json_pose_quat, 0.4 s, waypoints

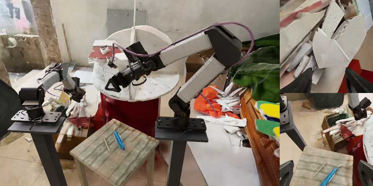R 113 -11 740, 26 78 -57, 95 -32 0, 87. L 615 370 330, 70 10 -71, 68 -42 61, 45. Camera -647 -187 1158, 85 6 -52, 7 -100 0
{"right": {"position": [0.113, -0.011, 0.740], "rotation": [0.272, -0.720, -0.516, -0.376], "gripper": 0.087}, "left": {"position": [0.615, 0.370, 0.330], "rotation": [0.166, 0.770, 0.513, 0.342], "gripper": 0.045}}

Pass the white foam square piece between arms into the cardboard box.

{"right": {"rotation": [0.271, -0.721, -0.516, -0.376], "gripper": 0.088}, "left": {"position": [0.573, 0.368, 0.399], "rotation": [0.169, 0.773, 0.510, 0.337], "gripper": 0.046}}
